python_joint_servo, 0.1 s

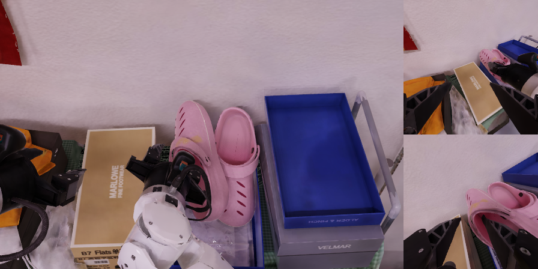R joints -28 -105 45 -51 69 7 -62, 684 101 157, 91 -5 -40, -23 -88 -41, 51. L joints -56 -32 53 -90 -112 36 -7, 583 267 271, 71 -34 -62, -42 -91 1, 88. Camera 177 40 861, 62 0 -78, 1 -100 0
right.servo_j([-0.487, -1.838, 0.778, -0.894, 1.198, 0.120, -1.084])
right.gripper.move(0.051)
left.servo_j([-0.975, -0.565, 0.928, -1.569, -1.949, 0.622, -0.130])
left.gripper.move(0.088)

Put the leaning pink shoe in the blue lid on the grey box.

right.servo_j([-0.428, -1.875, 0.790, -0.731, 1.201, 0.090, -0.989])
right.gripper.move(0.050)
